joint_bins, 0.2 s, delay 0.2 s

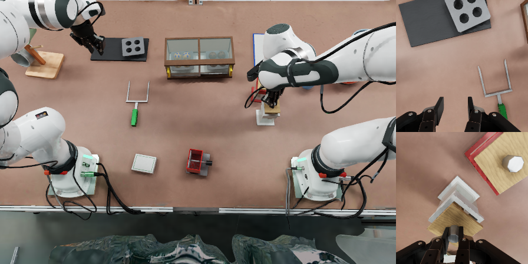R joints 15 -15 25 -155 7 122 -10, 236 -337 143, -24 -22 -95, 69 -72 -1, 19. L joints 34 -22 -49 -141 -19 123 14, 427 415 241, 0 0 -100, -25 -97 0, 41. Camera -234 -27 1034, 36 1 -93, 1 -100 -1

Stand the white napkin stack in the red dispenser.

128 128 128 128 128 128 128 0 128 128 128 128 128 128 128 115
